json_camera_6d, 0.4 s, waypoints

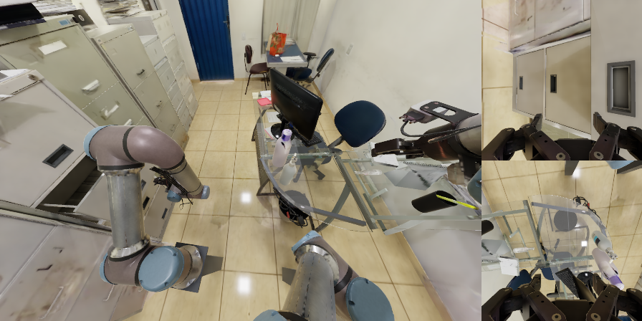R 449 -20 408, 13 14 98, -99 -9 14, 87. L -560 182 953, -79 33 51, -61 -50 -62, 87. Camera 771, -5 -59 -80
{"right": {"position": [0.449, -0.020, 0.408], "rotation": [-0.112, 0.986, -0.124, -0.985, -0.094, 0.143], "gripper": 0.087}, "left": {"position": [-0.560, 0.182, 0.953], "rotation": [-0.049, 0.803, -0.594, -0.609, -0.495, -0.619], "gripper": 0.087}}

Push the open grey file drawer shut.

{"right": {"position": [0.449, -0.020, 0.408], "rotation": [-0.112, 0.986, -0.124, -0.985, -0.093, 0.143], "gripper": 0.087}, "left": {"position": [-0.590, 0.181, 0.962], "rotation": [-0.047, 0.803, -0.594, -0.612, -0.494, -0.618], "gripper": 0.088}}
